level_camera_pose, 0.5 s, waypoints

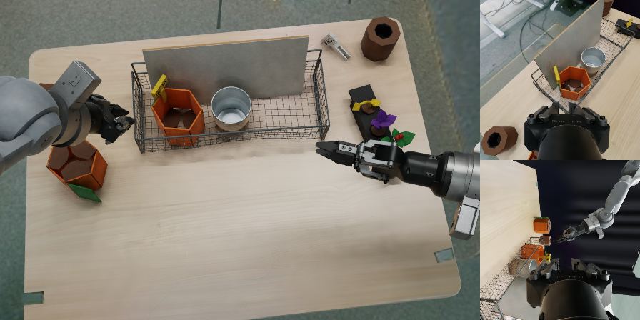R 130 847 313, -96 13 26, -14 -99 0, 26. L -194 931 405, 30 87 39, 71 7 -70, 20. Camera 1077, 0 94 33, 100 0 0
R533712328404513526486401500026 L451733351530587539571507430020

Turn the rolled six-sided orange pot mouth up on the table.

L439734337521597516526511404018
